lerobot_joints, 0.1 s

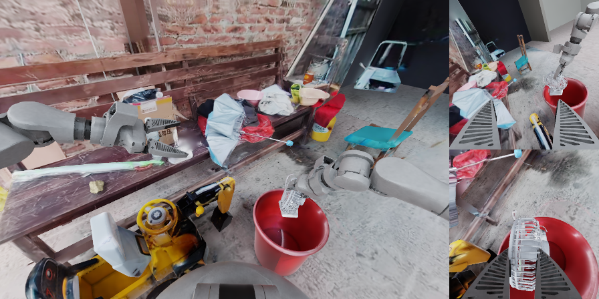R joints -29 -69 -38 -119 126 -17 -59, 545 -254 474, 52 7 -85, -34 -90 -28, 52. L joints 57 79 -8 -108 -46 3 -50, 536 182 735, 47 -79 -40, -87 -33 -37, 119. Base. Camera 42 28 1059, 80 2 -59, 2 -100 0
{"right_j1.pos": -29.2, "right_j2.pos": -68.7, "right_j3.pos": -37.9, "right_j4.pos": -118.8, "right_j5.pos": 126.4, "right_j6.pos": -16.7, "right_j7.pos": -59.2, "right_grip.pos": 43, "left_j1.pos": 57.2, "left_j2.pos": 78.7, "left_j3.pos": -7.6, "left_j4.pos": -108.4, "left_j5.pos": -46.2, "left_j6.pos": 2.8, "left_j7.pos": -49.7, "left_grip.pos": 99, "forward.pos": 0.0, "left.pos": 0.0, "turn_left.pos": 0.0}

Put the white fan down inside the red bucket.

{"right_j1.pos": -27.4, "right_j2.pos": -69.2, "right_j3.pos": -41.5, "right_j4.pos": -117.9, "right_j5.pos": 126.6, "right_j6.pos": -16.4, "right_j7.pos": -57.7, "right_grip.pos": 10, "left_j1.pos": 59.3, "left_j2.pos": 77.2, "left_j3.pos": -9.1, "left_j4.pos": -108.7, "left_j5.pos": -45.7, "left_j6.pos": 3.6, "left_j7.pos": -48.5, "left_grip.pos": 100, "forward.pos": 0.0, "left.pos": 0.0, "turn_left.pos": 0.0}
